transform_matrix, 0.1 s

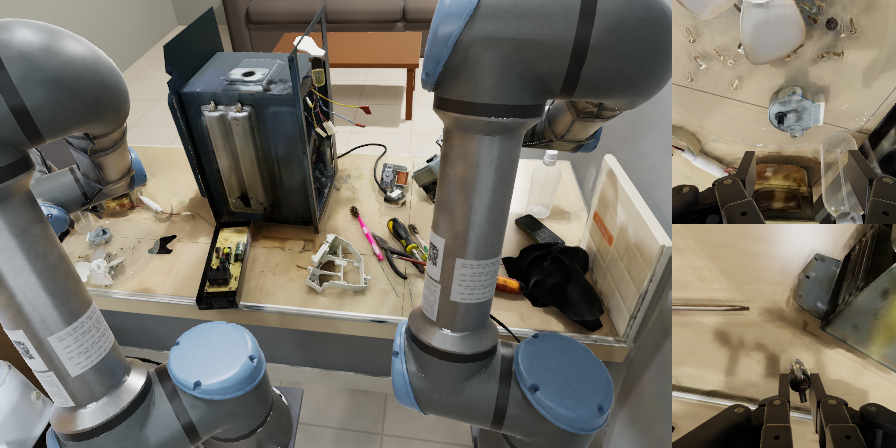R 554 -198 33, 0 0 -100, 100 -3 0, 15. L 411 683 94, 45 14 -88, -29 96 0, 63. Camera -334 -11 746, 74 12 -66, 10 -99 -7
right matrix: 0.031 1.000 -0.004 0.554 1.000 -0.031 0.002 -0.198 0.002 -0.004 -1.000 0.033; gripper: 0.015
left matrix: -0.845 -0.287 0.452 0.411 -0.253 0.958 0.135 0.683 -0.472 0.000 -0.882 0.094; gripper: 0.063

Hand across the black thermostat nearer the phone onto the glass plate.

right matrix: 0.032 0.999 0.001 0.555 0.999 -0.032 0.001 -0.198 0.001 0.001 -1.000 0.075; gripper: 0.000
left matrix: -0.844 -0.287 0.453 0.411 -0.252 0.958 0.137 0.683 -0.473 0.001 -0.881 0.094
